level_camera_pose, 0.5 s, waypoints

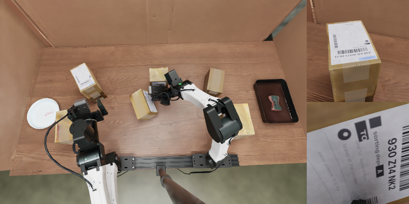R -7 837 298, -71 70 -5, -5 2 100, 0. L -288 637 214, -30 27 92, 95 0 31, 94. Camera 908, -1 95 32, 100 1 0
R498709325429570495495502600000 L428659304470527592595500531094

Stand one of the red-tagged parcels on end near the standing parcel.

R502705326429570495494501600000 L428660303470526592595500531094
